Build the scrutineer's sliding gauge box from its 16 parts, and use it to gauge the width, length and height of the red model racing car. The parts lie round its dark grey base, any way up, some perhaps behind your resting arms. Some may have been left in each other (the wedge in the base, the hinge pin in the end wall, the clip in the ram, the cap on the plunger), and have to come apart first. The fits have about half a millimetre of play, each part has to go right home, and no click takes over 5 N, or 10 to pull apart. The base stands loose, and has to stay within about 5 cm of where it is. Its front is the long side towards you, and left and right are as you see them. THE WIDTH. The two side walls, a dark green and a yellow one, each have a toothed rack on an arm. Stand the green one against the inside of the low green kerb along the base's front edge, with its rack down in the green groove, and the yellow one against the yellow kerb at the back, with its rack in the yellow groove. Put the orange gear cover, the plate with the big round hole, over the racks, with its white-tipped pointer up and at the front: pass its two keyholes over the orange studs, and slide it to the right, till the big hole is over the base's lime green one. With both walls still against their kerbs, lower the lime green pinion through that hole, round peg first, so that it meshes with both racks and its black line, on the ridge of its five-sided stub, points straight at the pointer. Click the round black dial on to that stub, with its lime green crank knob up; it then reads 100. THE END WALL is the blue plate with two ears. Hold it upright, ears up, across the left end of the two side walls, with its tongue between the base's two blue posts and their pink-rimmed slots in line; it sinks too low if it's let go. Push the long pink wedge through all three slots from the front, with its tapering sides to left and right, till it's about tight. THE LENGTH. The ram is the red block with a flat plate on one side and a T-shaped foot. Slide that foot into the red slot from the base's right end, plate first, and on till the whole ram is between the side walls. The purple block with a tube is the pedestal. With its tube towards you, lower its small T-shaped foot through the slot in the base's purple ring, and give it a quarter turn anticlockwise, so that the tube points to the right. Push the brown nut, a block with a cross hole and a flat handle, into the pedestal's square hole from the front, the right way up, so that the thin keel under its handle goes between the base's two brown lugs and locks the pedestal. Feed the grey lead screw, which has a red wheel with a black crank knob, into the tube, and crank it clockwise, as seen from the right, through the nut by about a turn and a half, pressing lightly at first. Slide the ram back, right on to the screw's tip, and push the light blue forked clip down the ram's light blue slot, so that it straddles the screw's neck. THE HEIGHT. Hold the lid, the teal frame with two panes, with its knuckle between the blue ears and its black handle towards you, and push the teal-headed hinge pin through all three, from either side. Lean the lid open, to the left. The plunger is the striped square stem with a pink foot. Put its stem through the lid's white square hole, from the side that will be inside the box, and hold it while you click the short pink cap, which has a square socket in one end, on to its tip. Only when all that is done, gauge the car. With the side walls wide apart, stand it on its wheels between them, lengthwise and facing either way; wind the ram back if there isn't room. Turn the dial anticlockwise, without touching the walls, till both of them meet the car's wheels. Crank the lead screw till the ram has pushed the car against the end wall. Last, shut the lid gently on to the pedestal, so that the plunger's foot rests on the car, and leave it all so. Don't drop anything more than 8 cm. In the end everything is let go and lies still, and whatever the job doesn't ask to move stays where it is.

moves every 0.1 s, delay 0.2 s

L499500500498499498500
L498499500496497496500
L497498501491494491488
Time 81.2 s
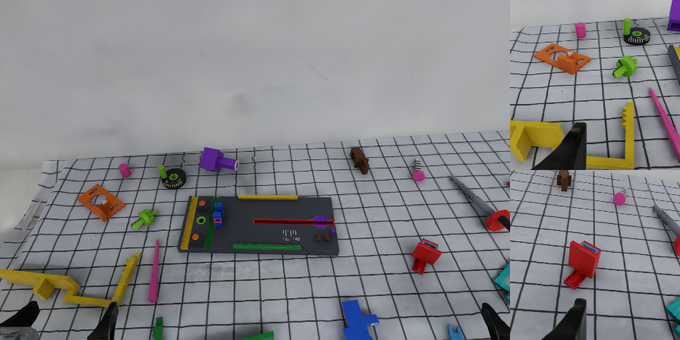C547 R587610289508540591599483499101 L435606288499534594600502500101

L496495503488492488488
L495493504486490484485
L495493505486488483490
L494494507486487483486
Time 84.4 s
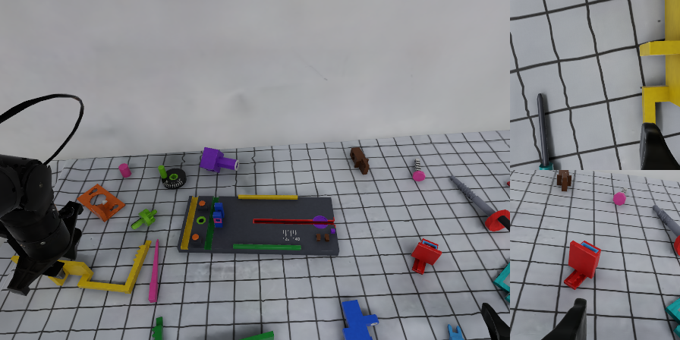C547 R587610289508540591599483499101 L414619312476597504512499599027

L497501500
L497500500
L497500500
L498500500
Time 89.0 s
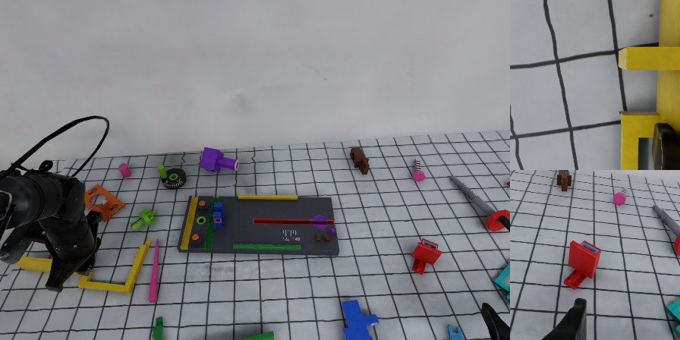C547 R587610289508540591599483499101 L413636319476597503510499600008

L498501499500500501493
L498501499500500500493
L498495499
L498490499
L499481498
L502472500
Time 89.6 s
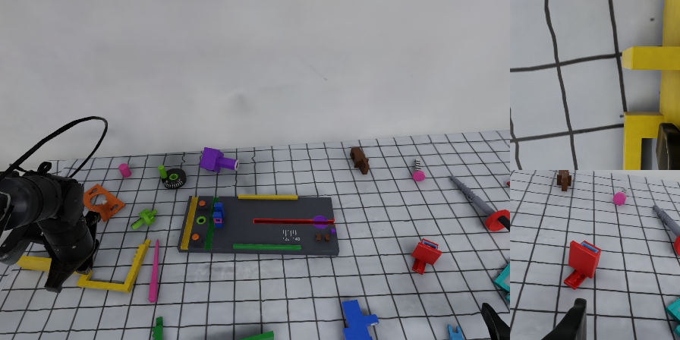C547 R587610289508540591599483499101 L412636319475597503509499600008

L503474501
L503481504
L504488505
L504490505
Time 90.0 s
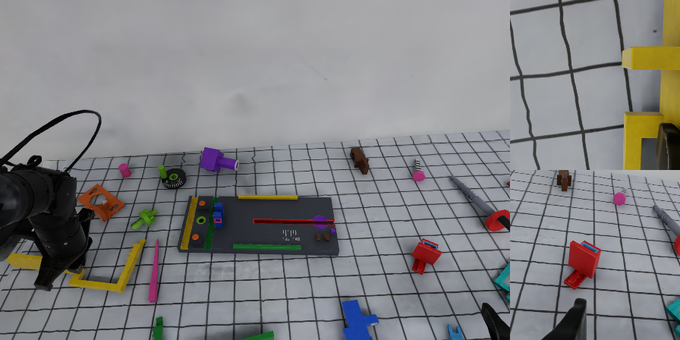C547 R587610289508540591599483499101 L411631318474597502510501599008

L504490505
L504491505
L504492504
L503495503
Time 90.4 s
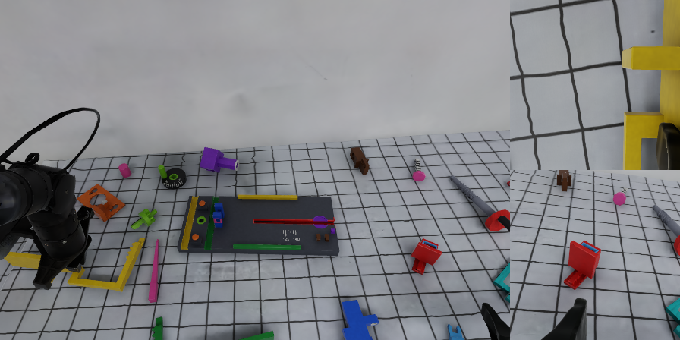C547 R587610289508540591599483499101 L411630318475597502510500600008

L502497501
hold
hold
hold
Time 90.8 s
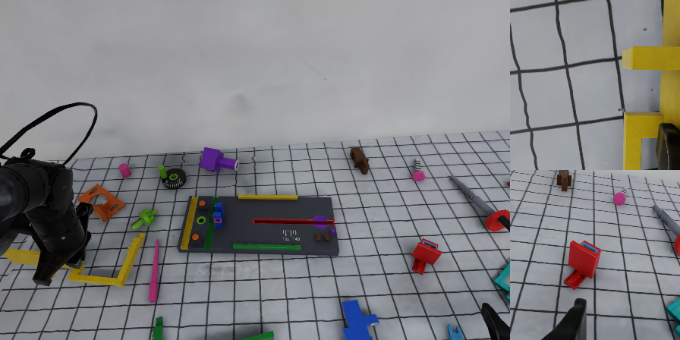C547 R587610289508540591599483499101 L412629319475597503509499600008

hold
R495497501501497500495 L503499502500503500493
R491494503501494499495 L506498505500507500493
R480486506503488498485 L512495509500514500493
R472478509505483497487 L516493512500520500493
R466470510508479496480 L519492514501524500493
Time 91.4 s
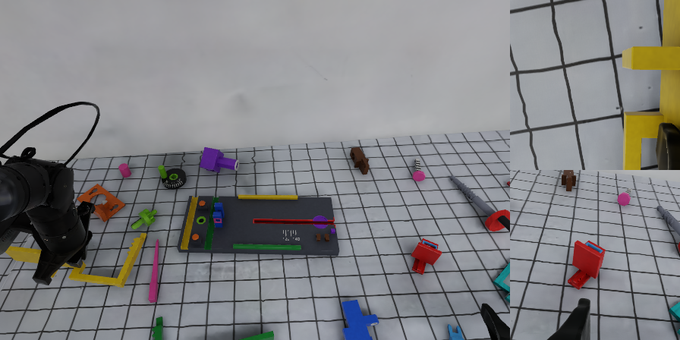C547 R584609289501540592598482507088 L414628320476597505518499598008

R464466510509478496486 L519491514501525501493
R475474508507485497493 L514494511501518501493
R475474507507486497486 L514494511501517500493
R472472507508485497486 L515493512501518500493
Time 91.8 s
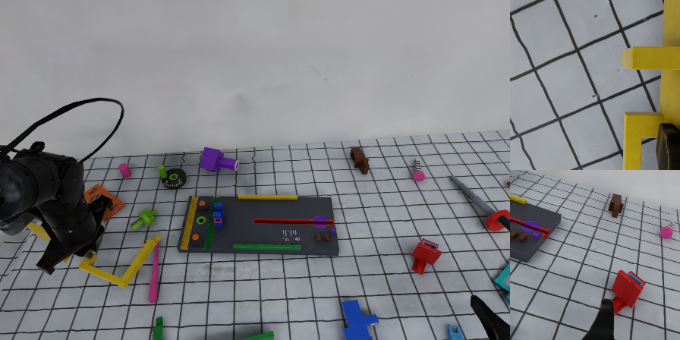C547 R573601292482534592594477527068 L419626323478597510541500591008

R476475506507487498493 L513494510501516500493
R475472507509487498486 L515493510501517501493
R473470507510486498487 L516492511502519501493
R476472506509488498493 L514493510502516501493
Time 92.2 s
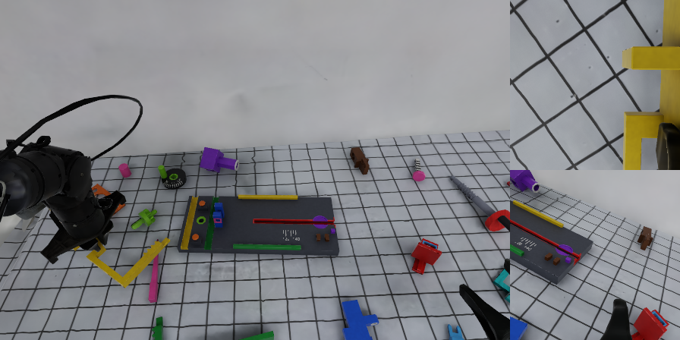C547 R567595293470530591589473538052 L423624326480597513555500584008

R474470507510488497486 L515493510502517501493
R471468508511487496487 L516492511502518501493
R473470507510488496493 L515493511502517501493
R471469508511489495493 L516492511503517501493
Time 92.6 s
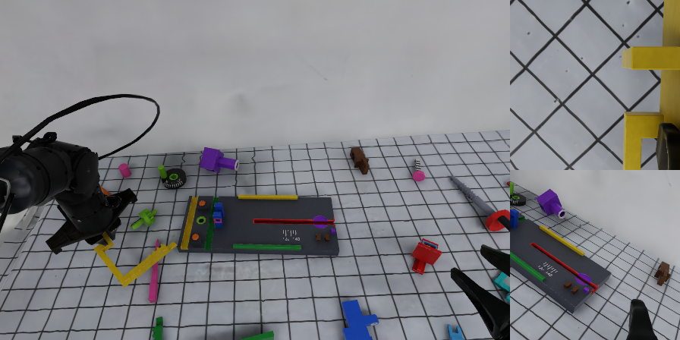C547 R557586295456522587580467549033 L428622328482597517572501570008

R468470509512489494494 L517492510503517501493
R469472510512490494500 L516492510503517501493
R466475511512489492500 L518490511503519501493
R477483508509493494500 L513493510503513501493
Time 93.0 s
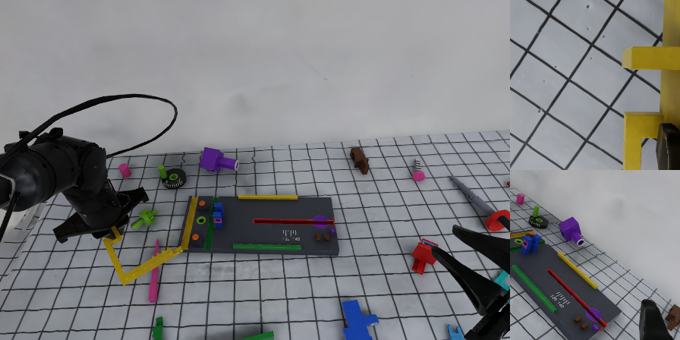C547 R548579298447517583572458555027 L432620329484597520582501557008

R487489505506496496500 L509495508503508500493
R495493502503499499500 L504497506503502500493
R498495501 L503498505
R499496502 L502498505
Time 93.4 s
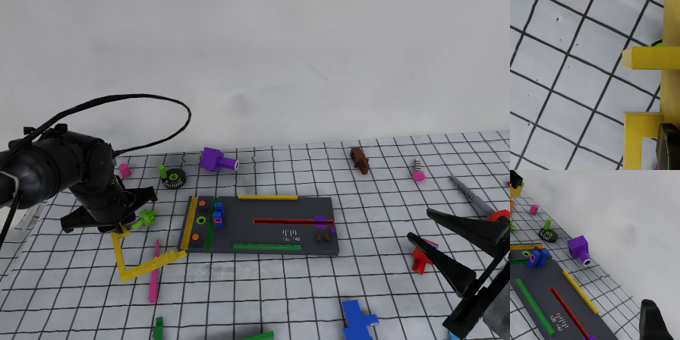C547 R543576299442515580566450557027 L435619330486596522588502548008

R499496502 L502498505
R499496501 L501499504
R499497500 L501499503
hold
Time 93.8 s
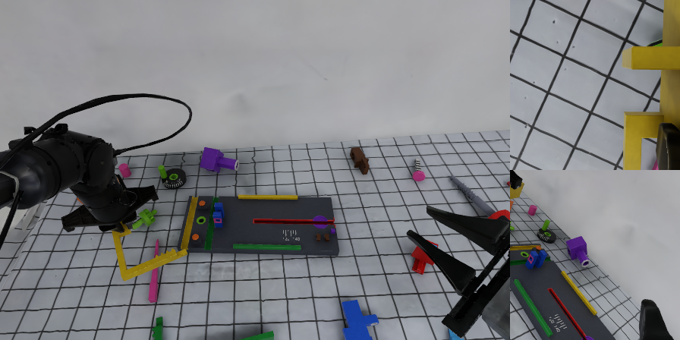C547 R543575300443515580566450556027 L436619331486596524588501548008

hold
hold
hold
hold
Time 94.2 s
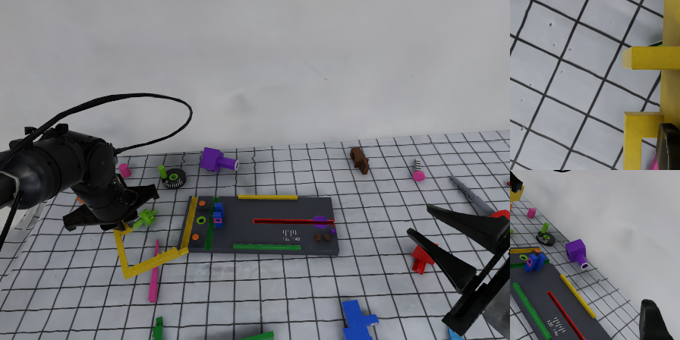C547 R543575300442514580566450556027 L436619332487596525588500548008

R497500502500499497500 L500499503501503501493
R494499504500498494500 L501498506503505502493
R487497509499496488500 L504495513507511504493
R482498513499495482500 L506492519510516505493
R479500515498493477500 L508491521512520507493
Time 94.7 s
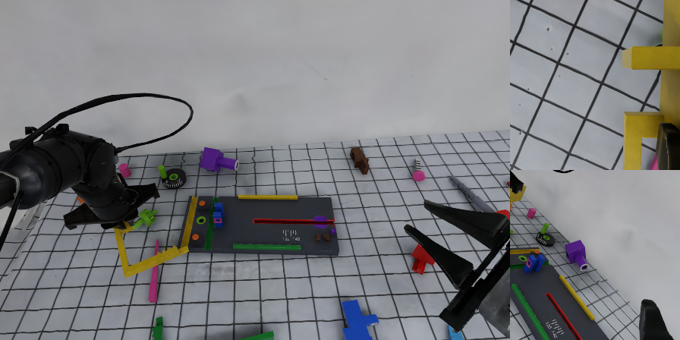C547 R540573302442517579562446557027 L437617335487594531590499543008

R479502516498493475500 L509491521512521508493
R480504516498492474500 L511491520512521508493
R481505517499492474500 L512489519512521508493
R482507516499491474500 L514488518513521508493
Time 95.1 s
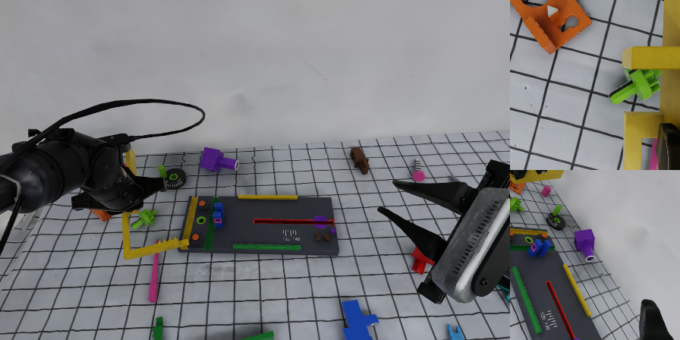C547 R533571307441531575545436562027 L440614341488589545597500525008

R483507516499491475500 L516488517513521508493
R484509516498491475500 L518487516513521508493
R484510516498491476500 L520486515513521508493
R486511515498491476500 L522485513513521509493
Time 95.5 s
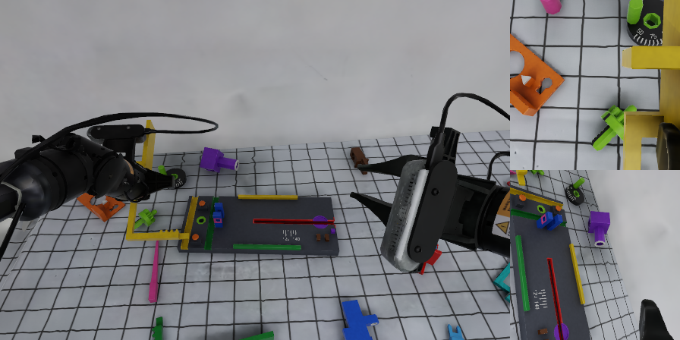C547 R526573314445547569519427566027 L445610347494580559600506503008

R487511516498491476500 L523485512513521509493
R488512515498491476500 L524485510513521508493
R489513515498491476500 L525484508513521508493
R494512511498492480500 L527484506513521508493
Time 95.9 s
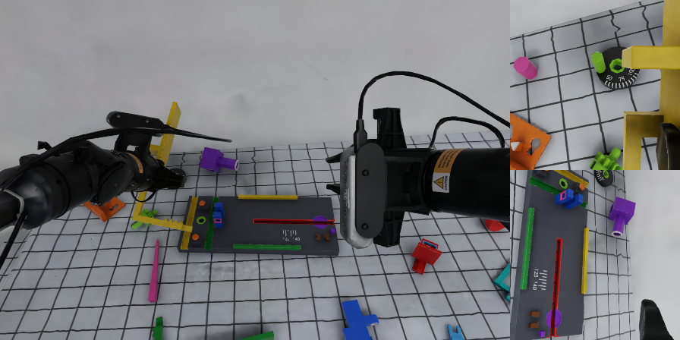C547 R519576320452562561492427568027 L453605351504569572596516479008

R498510507498494485500 L528483505513520508493
R501507503499497490500 L529483503514520508493
R503504500499499494500 L529482501514520508493
R504502499499500497500 L530482499514521507493
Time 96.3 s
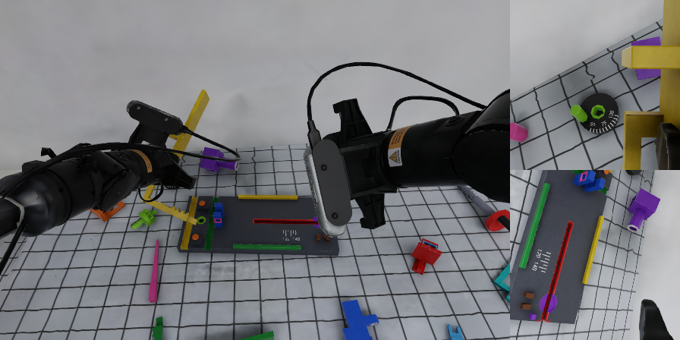C547 R516578323457569558477430567027 L460600352514561578589526463008

R505502498 L531482497514521507493
R505502498 L533482495514521507493
R505502499 L534483493514521506493
R504502499 L534488490513520506493
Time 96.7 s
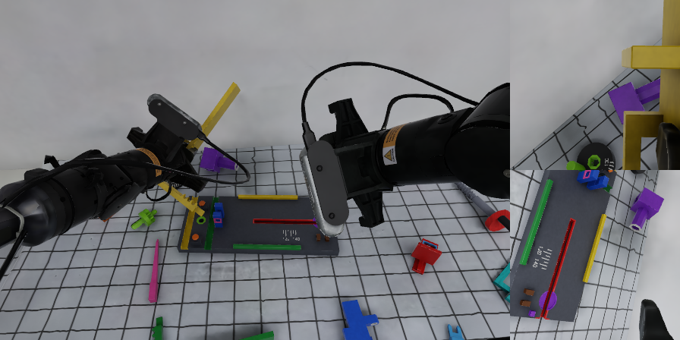C547 R516578323457570557476430567027 L469594352528550582576541449008

R503501499 L535492488512520506493
L535499486511521507493
L536504485510521506493
L537511482509522506493
